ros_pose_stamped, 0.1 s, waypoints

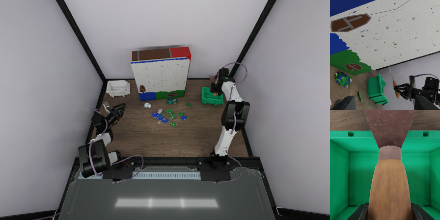R 500 -369 146, 48 -8 -87, -15 -99 0, 28. L 316 271 215, 81 -59 1, -19 -24 95, 43. Camera -168 0 958, 52 1 -85, 0 -100 -1
right_pose: {position: {x: 0.5004, y: -0.3691, z: 0.1460}, orientation: {x: 0.965, y: -0.073, z: 0.250, w: 0.021}}
right_gripper: {position: 0.0282}
left_pose: {position: {x: 0.3163, y: 0.2713, z: 0.2155}, orientation: {x: 0.669, y: 0.218, z: 0.415, w: 0.576}}
left_gripper: {position: 0.0431}

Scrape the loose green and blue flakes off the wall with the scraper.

right_pose: {position: {x: 0.4969, y: -0.3675, z: 0.1288}, orientation: {x: 0.965, y: -0.070, z: 0.252, w: 0.021}}
right_gripper: {position: 0.0000}
left_pose: {position: {x: 0.3164, y: 0.2714, z: 0.2145}, orientation: {x: 0.669, y: 0.218, z: 0.417, w: 0.576}}
left_gripper: {position: 0.0439}
